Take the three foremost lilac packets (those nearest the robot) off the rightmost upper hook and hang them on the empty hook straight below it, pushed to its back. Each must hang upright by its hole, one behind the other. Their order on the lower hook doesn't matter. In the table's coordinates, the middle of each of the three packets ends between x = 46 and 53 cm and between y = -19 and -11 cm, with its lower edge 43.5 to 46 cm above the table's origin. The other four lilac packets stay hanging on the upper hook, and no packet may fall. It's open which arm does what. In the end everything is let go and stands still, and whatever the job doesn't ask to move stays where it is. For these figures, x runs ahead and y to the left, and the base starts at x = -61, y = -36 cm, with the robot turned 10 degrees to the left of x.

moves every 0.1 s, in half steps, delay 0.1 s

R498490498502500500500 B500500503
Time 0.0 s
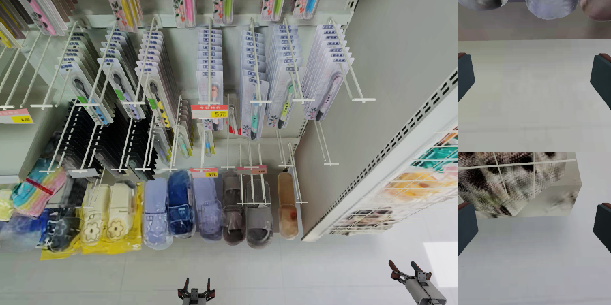C561 R663794288503566575600501495078e660755140 L461809276502567574600502495078e452758129 E500521

R492476500506500500500 L496498502
R490454498512502497500
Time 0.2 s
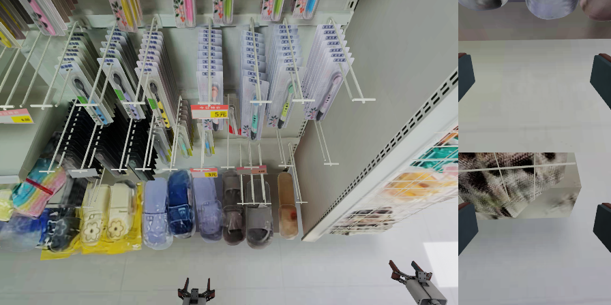C561 R663793288503565576600501495078e660755139 L461809276502567574600502495078e452758129 E500521

R486438495518504497500
R482414489524506497500
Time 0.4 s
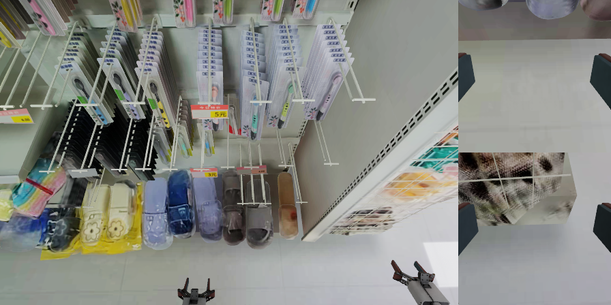C561 R662787287506561579600499493078e659756137 L461809276502567574600502495078e452758129 E500521

R479394485528506497500
R477382483532506495500
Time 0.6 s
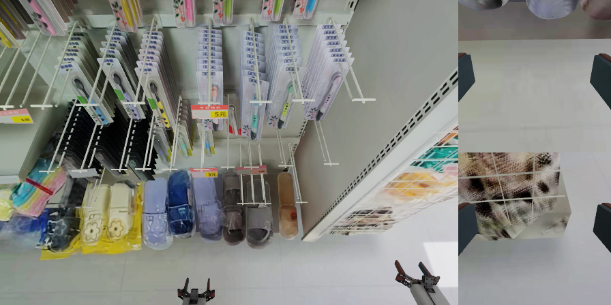C561 R661777285509552585600498491078e656757132 L461809276502567574600502496078e452758129 E500521

R477374481536506495500
R475372481536506495500
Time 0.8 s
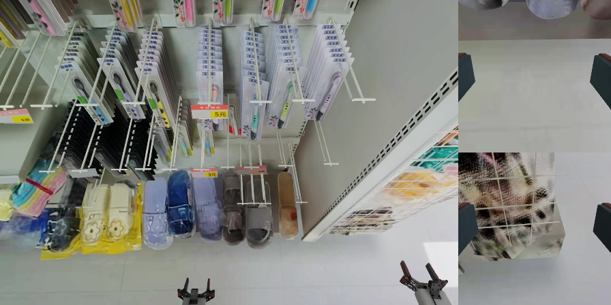C561 R659760283513537592599497487078e651758126 L461809276502567574600502496078e452758129 E500521

R475374479534508495500
R475374479536508497500
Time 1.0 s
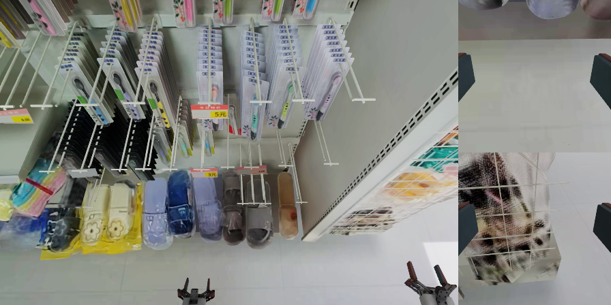C561 R657750281516527595599495485078e647758122 L461809276502567574600502496078e452758129 E500521

R475374481536506495500
R475374481534506495500
